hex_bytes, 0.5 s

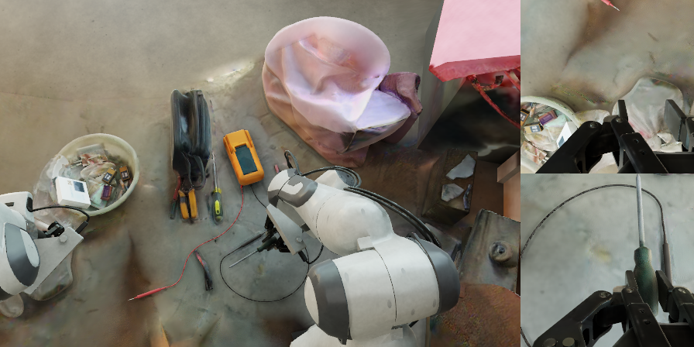R 25 1247 325, -52 81 -26, -51 -6 86, 24. L -468 1005 228, 1 100 1, -62 2 -79, 41. Camera 1315, 0 92 40, 100 0 0

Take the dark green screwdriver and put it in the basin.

A1EAF38BB88D876540E4A8165F695C8C7907ACB8AA
